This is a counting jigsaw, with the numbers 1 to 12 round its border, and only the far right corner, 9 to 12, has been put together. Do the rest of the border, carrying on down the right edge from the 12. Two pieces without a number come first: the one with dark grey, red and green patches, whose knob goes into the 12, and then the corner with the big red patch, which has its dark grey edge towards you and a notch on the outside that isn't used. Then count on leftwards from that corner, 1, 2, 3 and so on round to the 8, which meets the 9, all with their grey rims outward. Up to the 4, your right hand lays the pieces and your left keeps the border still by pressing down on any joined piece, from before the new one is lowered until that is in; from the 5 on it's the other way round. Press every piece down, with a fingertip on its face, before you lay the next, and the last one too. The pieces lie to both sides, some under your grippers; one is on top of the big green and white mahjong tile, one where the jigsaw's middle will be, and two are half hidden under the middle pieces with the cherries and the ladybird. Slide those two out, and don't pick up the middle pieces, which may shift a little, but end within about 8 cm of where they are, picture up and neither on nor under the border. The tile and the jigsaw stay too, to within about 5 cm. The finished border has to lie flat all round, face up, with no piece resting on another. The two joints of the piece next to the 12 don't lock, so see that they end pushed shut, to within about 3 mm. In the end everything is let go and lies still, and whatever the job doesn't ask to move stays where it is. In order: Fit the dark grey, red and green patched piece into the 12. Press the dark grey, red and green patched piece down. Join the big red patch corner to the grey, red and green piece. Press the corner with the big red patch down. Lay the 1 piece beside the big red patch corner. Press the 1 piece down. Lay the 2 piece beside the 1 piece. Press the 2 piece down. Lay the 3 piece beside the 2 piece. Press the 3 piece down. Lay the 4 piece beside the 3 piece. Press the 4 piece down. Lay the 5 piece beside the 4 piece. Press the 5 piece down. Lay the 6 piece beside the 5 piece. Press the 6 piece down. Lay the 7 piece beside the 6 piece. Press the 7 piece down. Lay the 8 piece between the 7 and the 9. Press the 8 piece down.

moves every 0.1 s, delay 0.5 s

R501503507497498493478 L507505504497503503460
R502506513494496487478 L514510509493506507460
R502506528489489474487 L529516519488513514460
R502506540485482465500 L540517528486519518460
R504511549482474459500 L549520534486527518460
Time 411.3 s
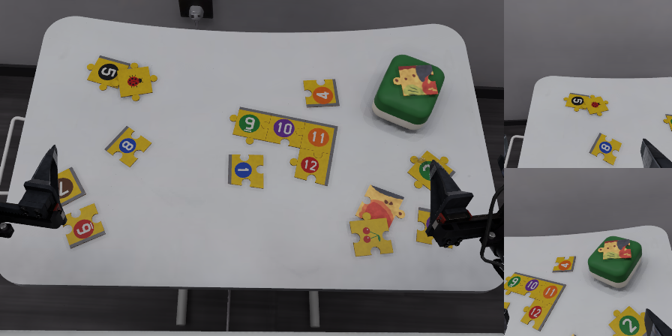C565 R569632313477530593597519518088 L443626315515524596599498485088

R505515550480469457500 L554522537487532517471
R505520548476463459500 L557526536487537514489
R506523545473460461500 L557529534488539512500
R508525542470456466500 L557531532489542508500
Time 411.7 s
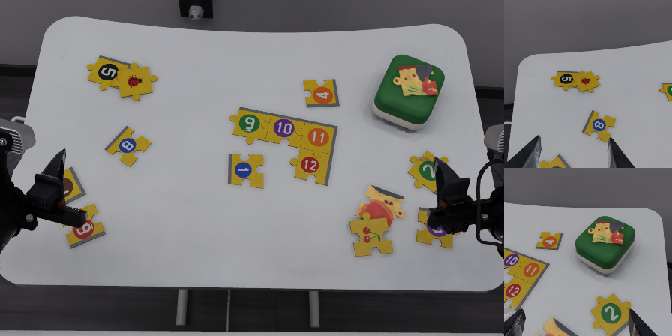C565 R571637319479550584597501523067 L451634319522544587596507473037

R509526539468454469500 L556533529489543505500
R508524533469456476500 L556534527491545500500
R507521527469458482500 L555535525492545497500
R505514514476469489500 L550533521494541493500
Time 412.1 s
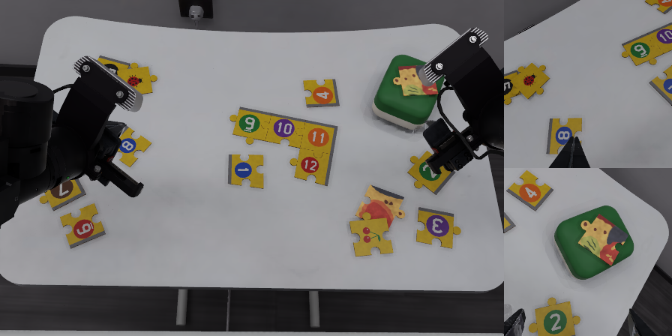C565 R572642340484579559572468562067 L470645333541567562575515435000

R505509503482478494500 L545529518495538490500
R503502496490489497500 L531521510496527490500
R502500495495495499500 L520514502497518491500
R501499494497498499500 L510508498498509494500
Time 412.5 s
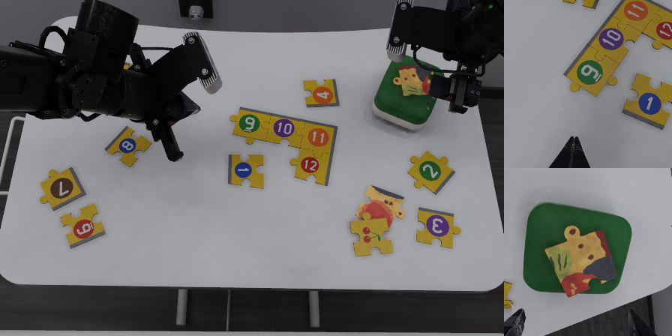C565 R574650360495598521518481596067 L492659347561576525530507405000

R501499496 L504507497499505497500
R501500496 L502506497499502498500
R501500496 L502505497
R500500497 L502504498
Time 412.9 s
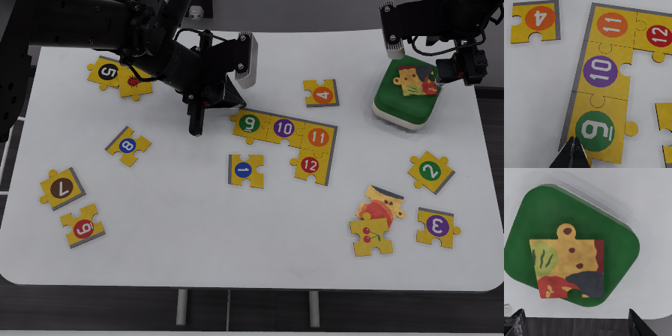C565 R575654364499600503494497600067 L506671355571570495491501400000

R500499498 L501504497
L501502497
L500501497
L499503496
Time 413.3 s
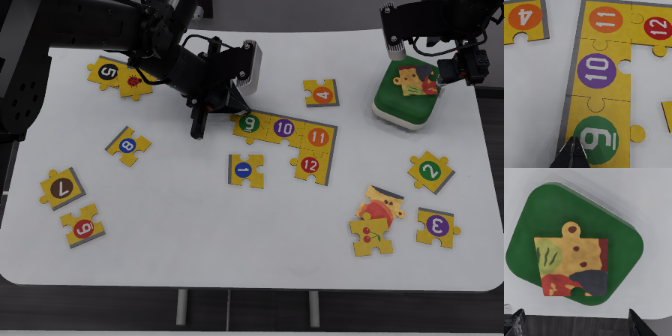C565 R575654364500600502493498600067 L508675355572569491486501401000

L497505495
L496509493
L494512492
L494512492498500502500
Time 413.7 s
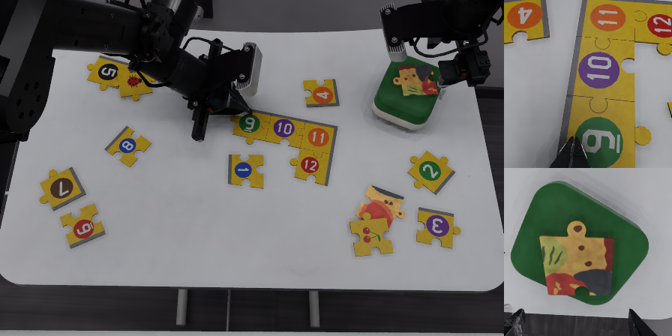C565 R575654363500600501493499600067 L508676356573567491486502401000

L495512493497500504500
L495511493497500505500
L495511492497500505500
L494512492497500505500
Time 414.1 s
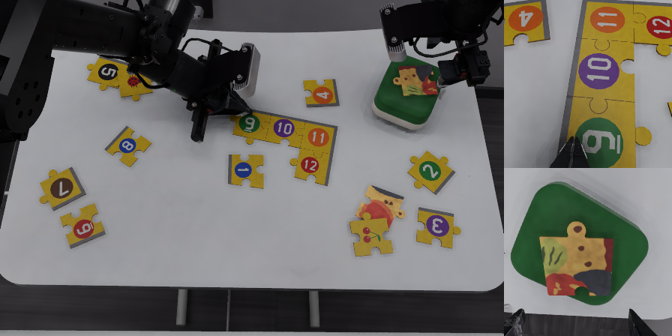C565 R575654363500600501493499600067 L508676356575565491485504401000

L495512492497500505500
L495511493497499505500
L495510494497499504500
L495510494497499504500
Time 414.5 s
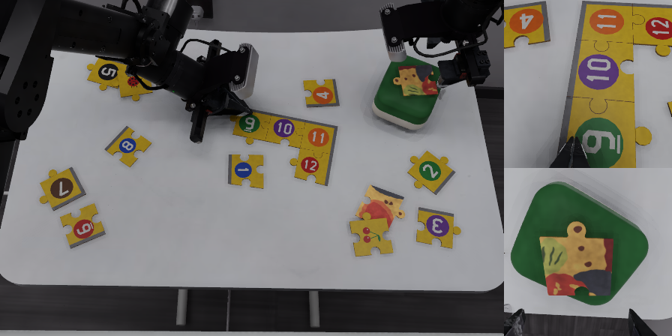C565 R575654363500600501493499600067 L508676355576564491485504401000

L495510494497500505500
L495510494497500505500
L495511494497499505500
L495510494497499504500
L495510494497499504500
L495510493497499505500
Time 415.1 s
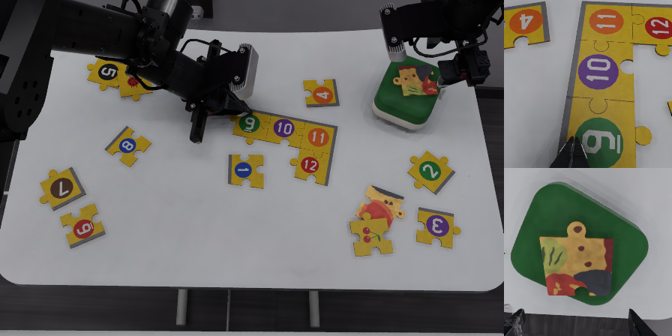C565 R575654363500600501493499600067 L508676355576564491485505401000

L495510493497499505500
R499507500 L495511494498499505500
R499513500 L495511494498499505500
R498516499 L495510494497499505500
R499514500 L495510494497499505500
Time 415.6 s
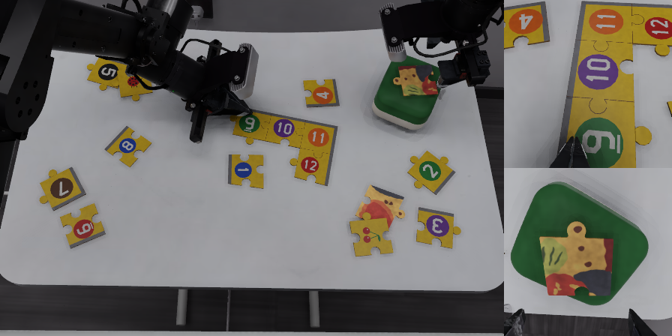C565 R575654363500600501493499600067 L508676355576564491485504401000

R499511501 L495511494497499505500
R500511501 L495511494497499505500
R500511500 L495510494497499505500
R500510500 L495510494497499505500
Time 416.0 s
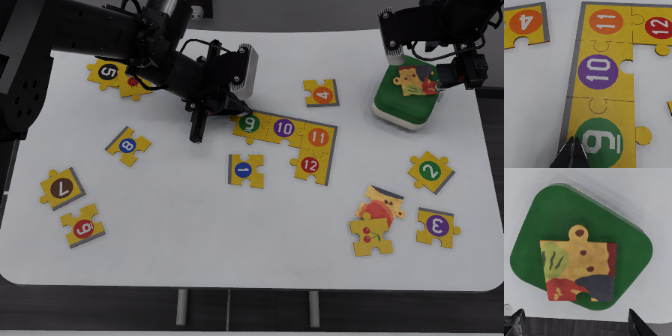C565 R575656362500600500492500600067 L508676355577564491485505401000

R500509500 L495511494497499505500
R500509500 L495511494497499505500
R500507500 L495510494497499505500
R500504500 L495510494497499505500
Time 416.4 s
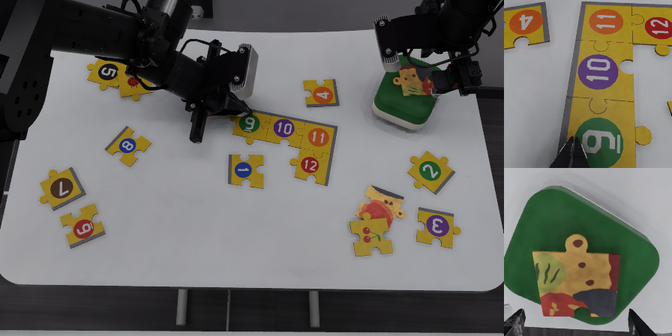C565 R574659363500600501492499600067 L508676355577564491485505401000

R500503499 L495510494497499505500
R500503499 L495510494497499505500
R500503499500500500477 L495510494497499505500
R500502500500500500477 L495511494497499505500
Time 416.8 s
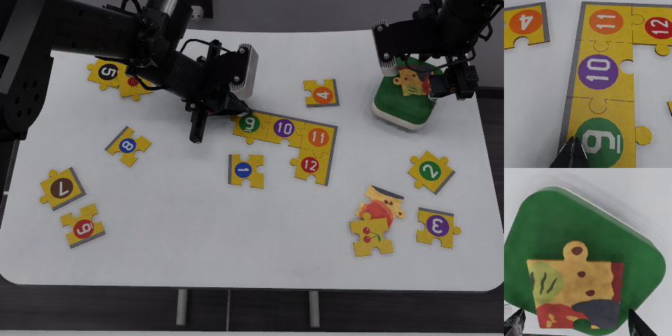C565 R574662363500600501492500600067 L508676355577564491485505401000

R500501500500500500487 L495510494497499505500
R500501500500500500494 L495510494497499505500
R500501500500500500494 L495511494497499505500
R500501500500500500494 L495510494497499505500
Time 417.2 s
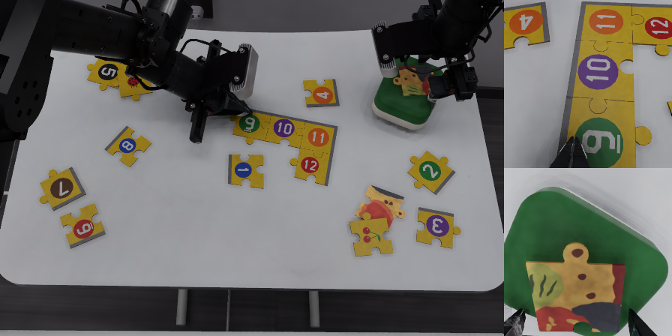C565 R574662363500600500492500600062 L508676355577564491485505401000

R500501500500500500504 L495510494497499505500
L495511494497499505500
L495511494497499505500
L495510494497499505500
L495510494497499505500
L495510494497499505500
L495510494497499505500
L495510494497499505500
L495511494497499505500
L495510494497499505500
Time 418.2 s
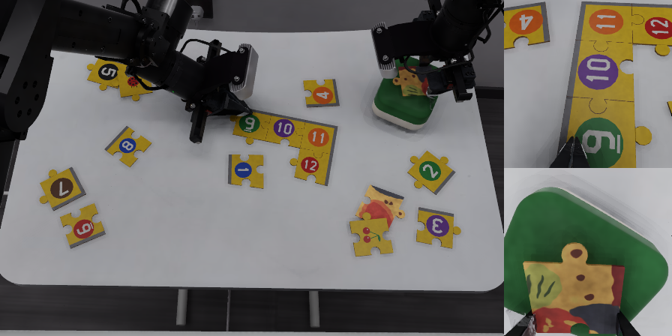C565 R574662363500600501492499600050 L508676355577564491485505401000

L495510494497499505500
L495511494497499505500
L495510494497499505500
R500492500 L494512493497499505500
R500484500 L494513493497499505500
R494482494499507500500 L494513493497499505500
R487483487500514501500 L494513493497499505500
R473487472499529501500 L494513493497499505500
R463490462499541501500 L494513493497499506500
R455493456499551500500 L494513493497499506500
R452494456500556500500 L494513493497499506500
R452496454500559500500 L494513493497499506500
R452496454500560499500 L494513493497499506500
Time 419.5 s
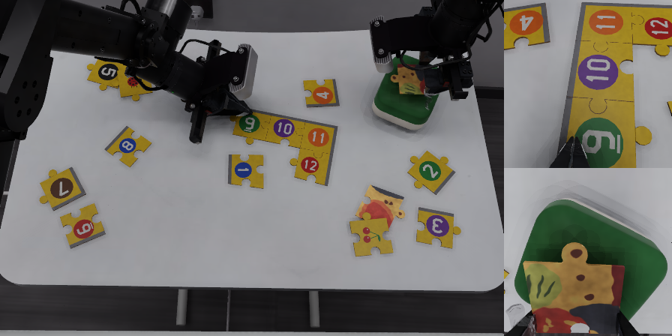C565 R572659360500600500499500600050 L508676355577563492485505401000

R452503454499560499500 L494513493497499506500
R451510453499560499500 L494513493497499506500
R455521457499557499500 L494513493497499506500
R458527462500552499500 L494513493497499506500
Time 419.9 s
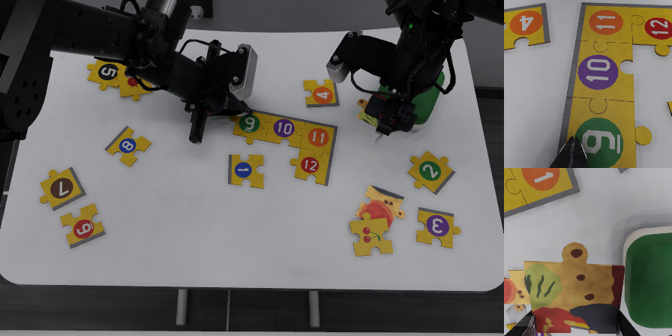C565 R558657343501600496550503586050 L508676355577563492485505401000

R470536475501539500500 L494513493497499506500
R480543484501527500500 L494513493497499506500
R490530499501515500500 L494513493497499506500
R495515507501507501500 L494513493497499506500
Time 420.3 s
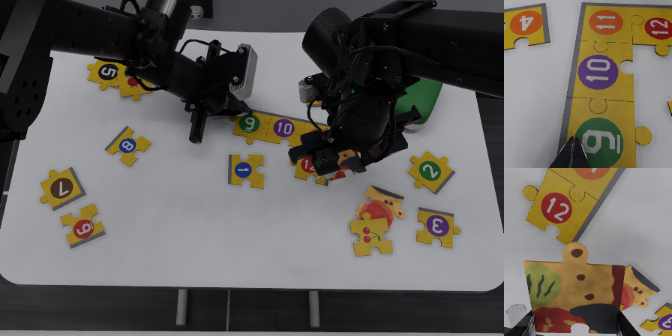C565 R538660321501600493597501526050 L508676355577563492485505401000

R498504510502503502500 L494513493497499506500
R500503508 L494513493497499506500
R499501504 L494513493497499506500
R500501502 L494513493497499506500
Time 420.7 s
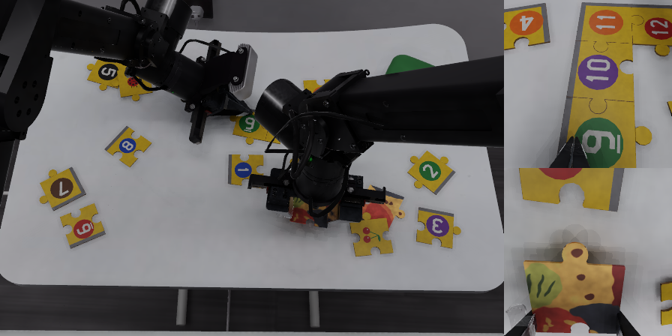C565 R529672310500600492599498486050 L508676355577563492485505401000

L494513493497499506500
L494513493497499506500
L494513493497499506500
L494513493497499506500
